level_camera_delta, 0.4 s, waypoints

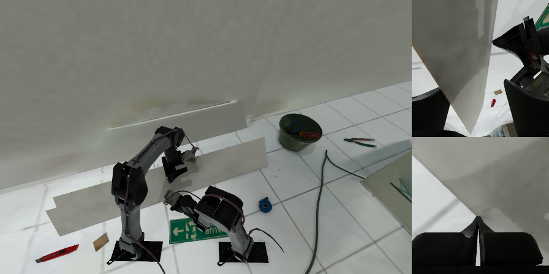R -164 876 318, -76 35 54, 47 -28 84, 0. L -178 750 395, 8 98 -19, 35 -20 -91, 87. Camera 895, 0 76 65, 100 -1 0

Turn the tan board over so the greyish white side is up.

R506510497497501497500 L479534548500504502500
